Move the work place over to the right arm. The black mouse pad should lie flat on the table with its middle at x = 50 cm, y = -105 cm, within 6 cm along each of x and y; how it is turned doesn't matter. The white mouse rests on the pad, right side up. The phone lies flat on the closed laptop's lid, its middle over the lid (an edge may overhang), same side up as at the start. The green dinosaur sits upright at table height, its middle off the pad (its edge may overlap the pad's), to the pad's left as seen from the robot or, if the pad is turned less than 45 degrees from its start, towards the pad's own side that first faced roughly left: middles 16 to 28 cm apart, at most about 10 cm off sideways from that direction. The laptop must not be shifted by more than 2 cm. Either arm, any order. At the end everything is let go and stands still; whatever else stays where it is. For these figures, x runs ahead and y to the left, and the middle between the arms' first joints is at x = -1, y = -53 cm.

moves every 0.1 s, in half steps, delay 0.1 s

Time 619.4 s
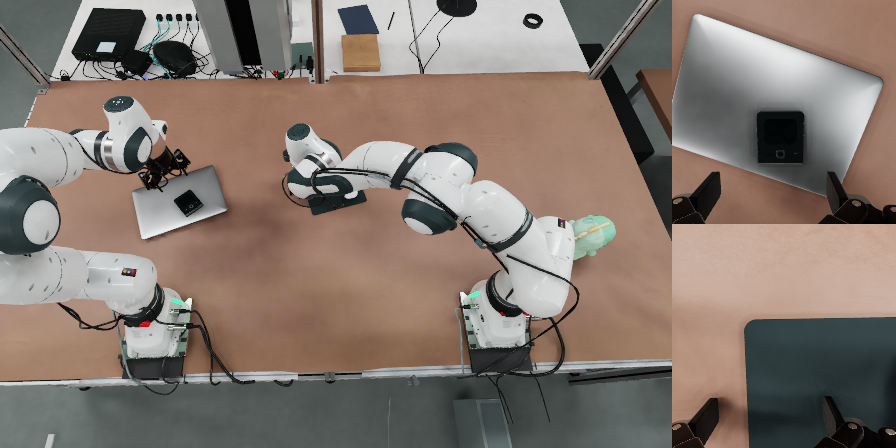C564 R480805426505600501596495529089e559683359 L371766413500600500575500566089e362633315

hold
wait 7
R504502502
R510504504
R516506506
R522508509
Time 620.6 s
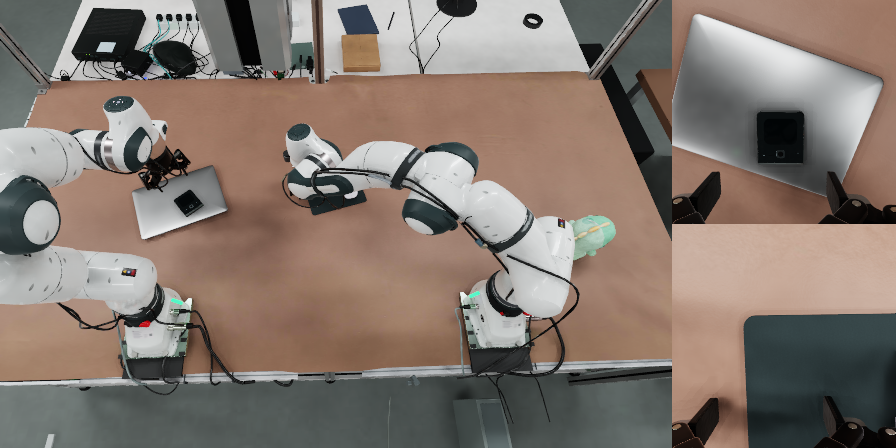C564 R481806425505600501596495529089e560682359 L371766413500600500575500566089e362633315

R530504513
R538500515
R548500517
R553500520500502500500
R559500520
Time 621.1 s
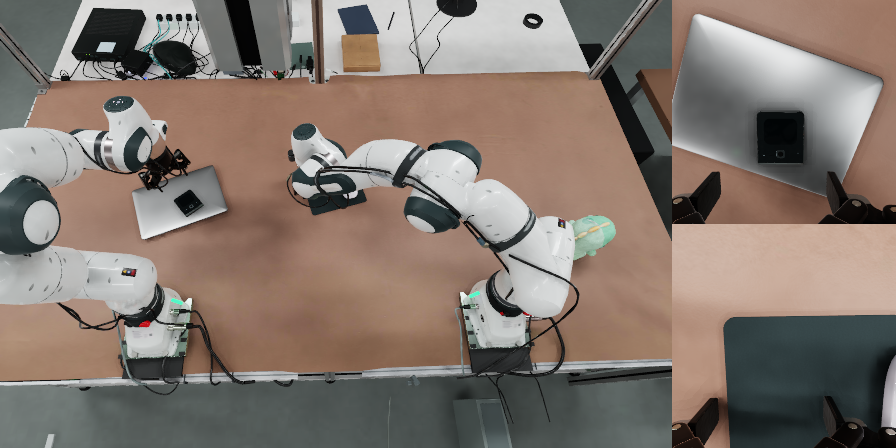C564 R485806427505600501596495529089e561680359 L371766413500600500575500566089e362633315

R562500518500504500500
R566500518
R568500518
R570500518
R570500518500502498500
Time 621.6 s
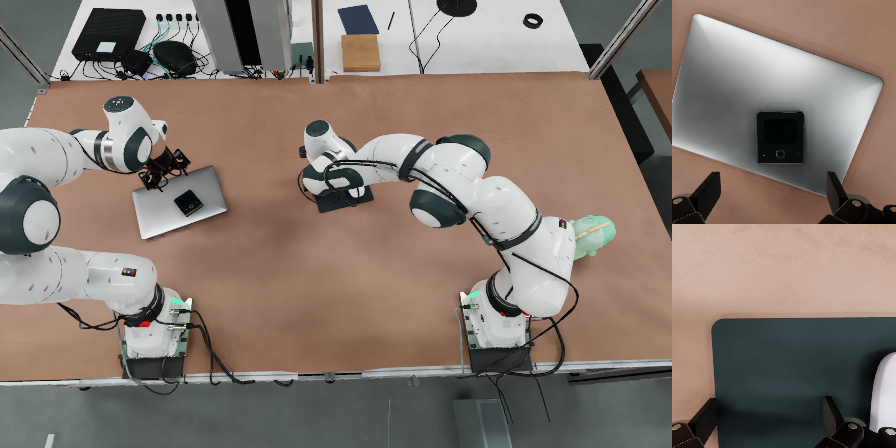C564 R494806430504600501596495527089e564676360 L371766413500600500575500566089e362633315

R570500518
R568500518500504500500
R568500516
R568500516
R554500512
